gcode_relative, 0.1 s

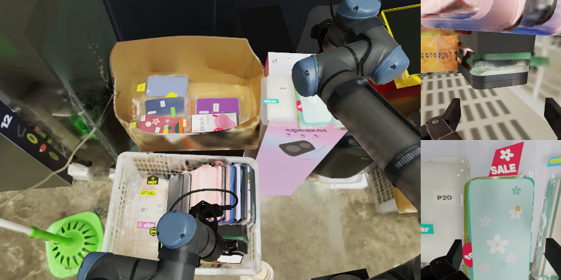R 572 -336 964, 0 0 -100, -12 -99 0, 87. L 184 1 816, -14 -35 -93, -14 -92 37, 87. Camera 110 58 1762, 40 -7 -91, -17 -98 0

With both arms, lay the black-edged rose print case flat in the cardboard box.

T1 G91 G1 X0.0 Y0.0 Z0.0 A0.0 B0.0 C0.0 S87.6
T2 G91 G1 X0.1 Y-2.3 Z-3.8 A0.0 B0.0 C-0.1 S87.6
